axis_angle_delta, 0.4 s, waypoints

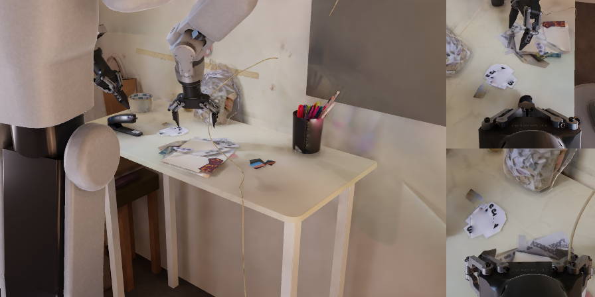R 464 -115 46, 37 10 -92, 28 -96 0, 101. L 445 103 85, -3 -64 -77, -100 4 0, 0. Camera -837 -779 596, 84 38 -39, 41 -91 0

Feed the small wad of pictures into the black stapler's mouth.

right position: -3.9 -8.3 0.0; rotation: 0.00 0.01 -1.00 25.7; gripper: 10.2
left position: 0.0 0.0 0.0
